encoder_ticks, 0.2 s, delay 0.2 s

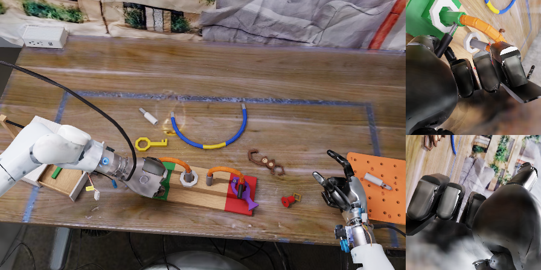R joints -91 -47 0 -102 51 23 2, 477 -303 168, 56 80 22, -80 46 38, 94, tips -13 -112 245, -14 -225 244, 9 -146 145, 33 -145 138, 48 -147 128. L joints 17 68 51 -112 97 -56 27, 430 142 90, 47 -6 -88, -13 -99 -1, 10, tips -33 158 228, -33 177 228, -13 155 133, 7 158 128, 24 168 121. Camera -8 -32 1105, 51 4 -86, 8 -100 0
1015,1514,2046,892,2631,2313,2071,94,-13,-112,245,-14,-225,244,9,-146,145,33,-145,138,48,-147,128,2242,2826,2630,775,3150,1412,2359,10,-33,158,228,-33,177,228,-13,155,133,7,158,128,24,168,121

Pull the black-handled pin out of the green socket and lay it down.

1015,1514,2046,892,2631,2313,2071,94,-13,-112,245,-14,-225,244,9,-146,145,33,-145,138,48,-147,128,2261,2849,2624,747,3135,1425,2347,0,-33,158,228,-33,177,228,-13,155,133,7,158,128,24,168,121
